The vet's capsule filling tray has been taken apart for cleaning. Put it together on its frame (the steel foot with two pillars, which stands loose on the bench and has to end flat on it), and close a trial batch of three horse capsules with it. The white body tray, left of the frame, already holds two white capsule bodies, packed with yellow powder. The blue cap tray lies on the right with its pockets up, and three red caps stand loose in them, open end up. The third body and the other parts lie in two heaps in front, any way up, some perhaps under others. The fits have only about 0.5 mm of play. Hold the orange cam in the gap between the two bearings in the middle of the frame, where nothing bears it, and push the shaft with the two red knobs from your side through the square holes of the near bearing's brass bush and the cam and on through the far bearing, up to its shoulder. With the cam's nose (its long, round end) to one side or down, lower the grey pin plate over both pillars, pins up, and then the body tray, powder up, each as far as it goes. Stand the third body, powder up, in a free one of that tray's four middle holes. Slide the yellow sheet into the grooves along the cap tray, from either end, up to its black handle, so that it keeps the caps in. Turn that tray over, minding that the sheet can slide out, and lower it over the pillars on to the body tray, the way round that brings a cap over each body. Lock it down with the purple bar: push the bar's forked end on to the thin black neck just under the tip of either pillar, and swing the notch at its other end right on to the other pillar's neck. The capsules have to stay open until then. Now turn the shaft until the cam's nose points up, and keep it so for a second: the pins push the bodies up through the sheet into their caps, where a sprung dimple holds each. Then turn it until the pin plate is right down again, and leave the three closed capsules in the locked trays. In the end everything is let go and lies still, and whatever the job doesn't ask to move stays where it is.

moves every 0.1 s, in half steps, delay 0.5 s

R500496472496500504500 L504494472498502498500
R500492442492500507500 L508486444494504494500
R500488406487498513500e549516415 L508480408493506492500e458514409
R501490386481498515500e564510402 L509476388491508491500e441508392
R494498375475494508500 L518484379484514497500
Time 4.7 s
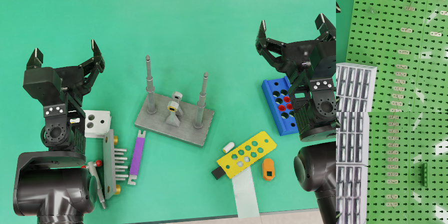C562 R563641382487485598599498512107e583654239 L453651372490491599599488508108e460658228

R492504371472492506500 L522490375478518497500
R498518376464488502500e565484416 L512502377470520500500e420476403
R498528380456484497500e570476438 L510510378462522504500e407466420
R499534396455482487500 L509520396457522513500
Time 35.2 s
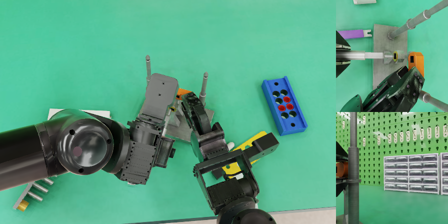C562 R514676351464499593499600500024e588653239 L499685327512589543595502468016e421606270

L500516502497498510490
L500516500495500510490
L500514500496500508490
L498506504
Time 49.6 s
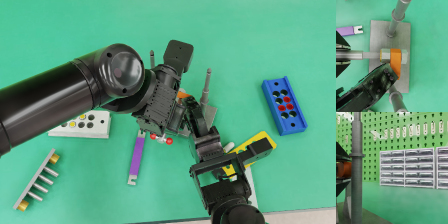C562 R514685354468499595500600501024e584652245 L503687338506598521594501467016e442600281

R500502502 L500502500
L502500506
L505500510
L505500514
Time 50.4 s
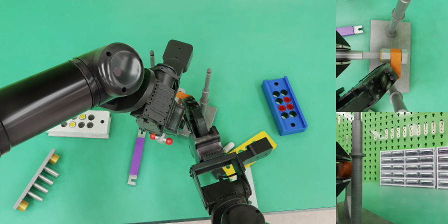C562 R514685354468499595500600501024e584652245 L503687338507598520594500466016e442600281

hold
hold
R504498500
R506498500498498500490
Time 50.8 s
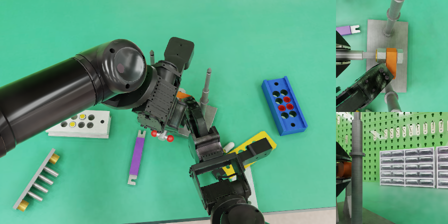C562 R514685354468499595500600501024e585652246 L503687339507598520594500466016e443600282

R504498502 L502500504
L503500508
L503500510
L503500508
L503500508
L503500510
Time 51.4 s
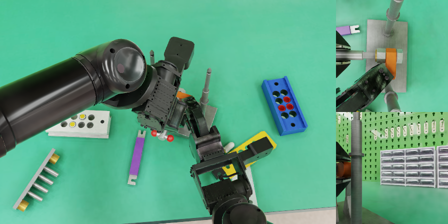C562 R514685354467500594500600500024e586651246 L503687340507598521594500466016e444600282

L503500510
L503500510
Re505494512 L503500510
Re505494512 L503500510
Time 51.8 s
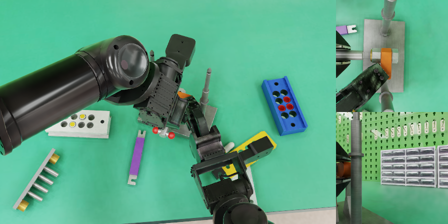C562 R514685354467500594500600500024e586651246 L504687341507598520594500466016e446600283

L503500508
hold
hold
hold
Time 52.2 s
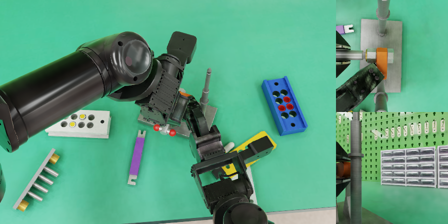C562 R514685354467500594499600500024e586651247 L505687343507598520594500466016e448599283

hold
hold
hold
R502500500500500500514 L500500500500500500514
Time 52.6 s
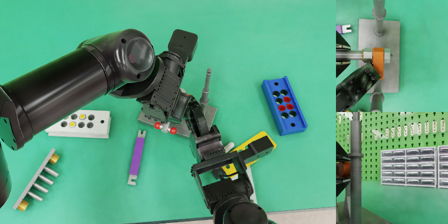C562 R514685354467500594500600500024e587650248 L505687344507598520594500466016e450599283

R502500500500500502513 L500500500498500500513
R502500500500500502512 L500500500498500500512
hold
R507498486 L498486494
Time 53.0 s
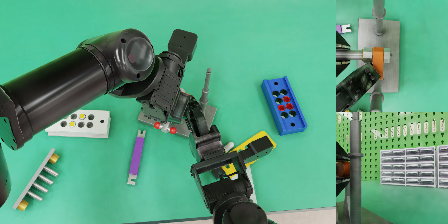C562 R514685354467500594500600500024e587650248 L505687344507598520594500466016e450599283

R512498471 L499470492
R528496440501498492500 L475444480502502502500
R540492414499494484500 L452428467504502506500
R553486397497488478500 L427426457507502508500
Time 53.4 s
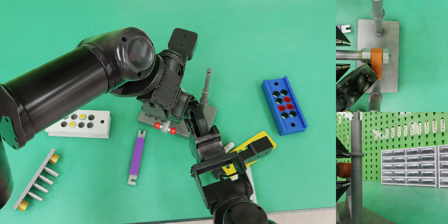C562 R514685354466500594499600500036e588650247 L505686344507598520594500466028e448598283

R561480392496486472500 L415430451509504511500
R569474392496486468500 L403444442507504512500
R567472392498484466500 L402454440507504512500e403492444
R576466401499480460500e617418459 L396472435507506514500e406502434
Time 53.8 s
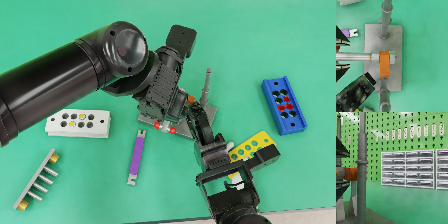C562 R519682344465501594504600501036e597649243 L500678340504598521594503465028e441595281

R584464411497480456500e617398459 L396490431507506512500
R597456428497480452500 L394508431507504514500
R596452436495476450500 L392516431507504514500
R598446464497476446500 L396534429505504514500
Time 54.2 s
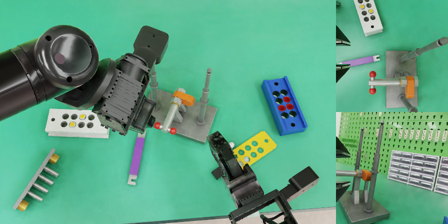C562 R530676323457511590526597501036e619640235 L481665329495596527592515464028e421591272

R599444484499476446500 L398548429505504514500
R599436520501478446500 L404564430503504514500
R597434544501478446500 L408574432503502512500
R582434565505480452500 L425578449501502508505
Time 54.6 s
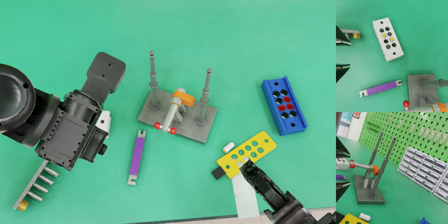C562 R546668306449529581555583505036e639617229 L459665316486593534588527462028e404591258

R569440575507482458500 L440576464499502508505
R550456561506488470500 L465560486
R537464546505494482500 L482548497
R517484521501498492500 L492526505
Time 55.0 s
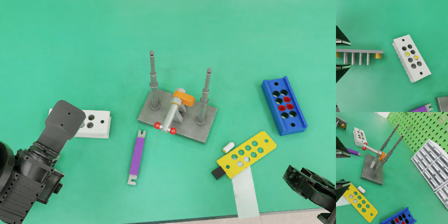C562 R564659306450552570581557515036e649588224 L439676305478589541584539462028e395593243

R507490512 L496512500
L498504498
L498504498
L498504498
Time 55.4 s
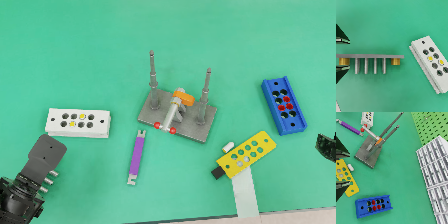C562 R575651317456561566589538525036e650578221 L431688302475588541582542461032e392596236

hold
hold
hold
L496518506498500498500
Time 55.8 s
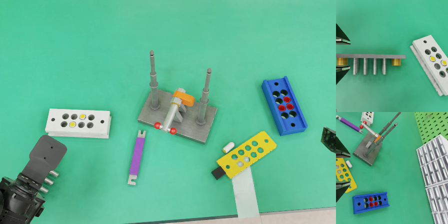C562 R575650318457561566590537525036e650578221 L431688302475588541582542461032e392596237

L489536513
L487542515
L489540513
L491530511
L494524508
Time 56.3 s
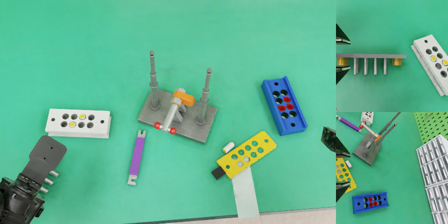C562 R575650318457561566590537524036e650578221 L430690303476588540582541460032e393597237

L498512504500500500469
L500504500500500498469
L500500500500500498480
L500500500500500500493
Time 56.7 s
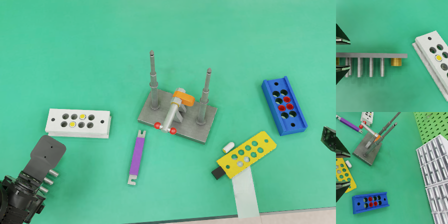C562 R575650318457561566590537524036e650578221 L428697306476588540582540461032e394599239

L500500500500500500493
L500500500500500500493
L500486500
L500472500
